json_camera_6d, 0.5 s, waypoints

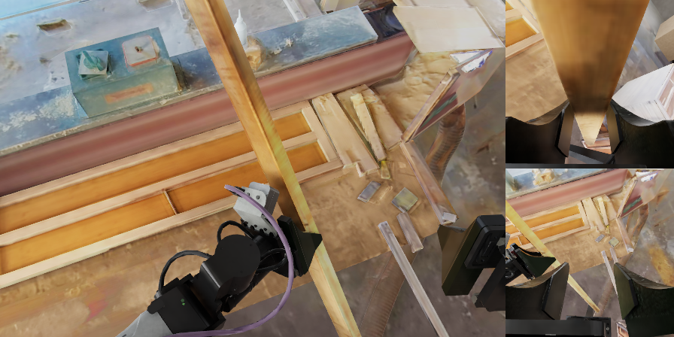R 240 68 427, -3 -64 77, 100 -2 2, 61. L 88 110 671, 67 -50 55, 69 14 -71, 40. Camera 882, -1 -47 -88
{"right": {"position": [0.240, 0.068, 0.427], "rotation": [-0.008, -0.770, -0.639, 1.000, -0.025, 0.017], "gripper": 0.061}, "left": {"position": [0.088, 0.110, 0.671], "rotation": [-0.281, -0.855, -0.435, 0.685, 0.139, -0.715], "gripper": 0.040}}

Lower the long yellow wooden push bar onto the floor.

{"right": {"position": [0.241, 0.068, 0.427], "rotation": [-0.002, -0.777, -0.629, 1.000, -0.021, 0.022], "gripper": 0.060}, "left": {"position": [0.154, 0.118, 0.663], "rotation": [-0.228, -0.753, -0.617, 0.522, 0.440, -0.731], "gripper": 0.000}}
